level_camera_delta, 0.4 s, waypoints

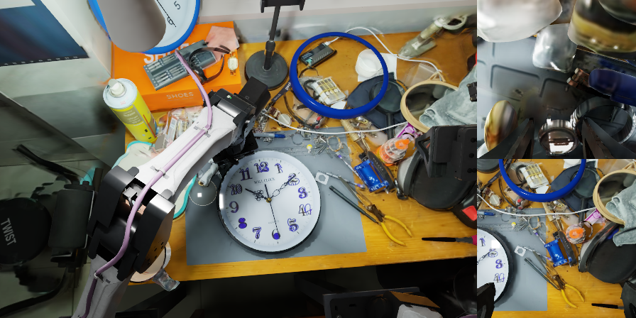R 319 449 156, -4 88 48, 100 1 7, 90. L -15 747 227, -1 100 0, 94 1 33, 34. Camera 760, 0 96 28, 100 0 0

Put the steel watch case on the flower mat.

R500500500 L499504499499500500495
